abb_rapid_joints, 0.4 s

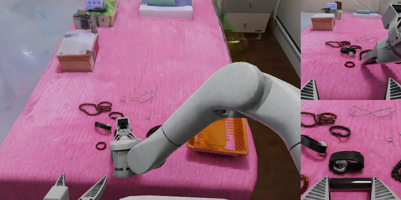R joints 54 12 -134 -102 156 34 -53, 540 153 19, 68 13 -72, 19 -98 0, 72. L joints 126 -17 -6 -162 5 18 -20, 336 248 104, 92 -3 -39, -2 -100 3, 119. Camera -57 21 805, 72 5 -69, 5 -100 -2
T_ROB_R: MoveAbsJ [54.0,11.7,-134.5,-102.3,156.3,34.0,-52.7], vmax, fine, tool0;
T_ROB_R: g_MoveTo 71.8;
T_ROB_L: MoveAbsJ [126.0,-17.1,-5.5,-162.3,4.6,17.8,-19.8], vmax, fine, tool0;
T_ROB_L: g_MoveTo 118.8;

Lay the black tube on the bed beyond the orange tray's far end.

T_ROB_R: MoveAbsJ [58.4,9.3,-131.4,-105.7,157.6,32.1,-54.2], vmax, fine, tool0;
T_ROB_R: g_MoveTo 66.3;
